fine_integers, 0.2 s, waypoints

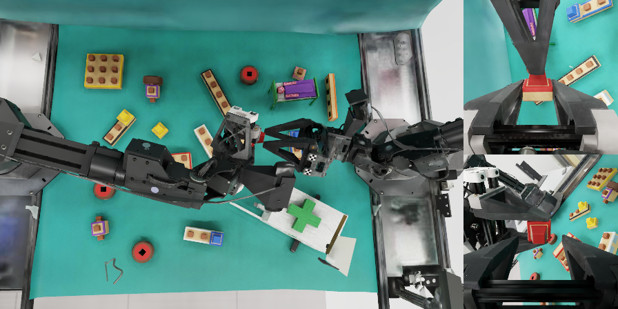R -4 -120 241, 22 97 -8, 62 -20 -75, 52. L 0 -79 239, 54 -46 -70, -75 12 -65, 30. Camera -145 -12 826, 18 -5 -98, 0 -100 5
-447,-11969,24110,-16461,-4110,-7080,5244,-22,-7925,23944,-16330,22131,-11155,3050

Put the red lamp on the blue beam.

-896,-11157,23776,-16541,-4355,-6973,5174,-26,-7934,24194,-16330,22125,-11190,0
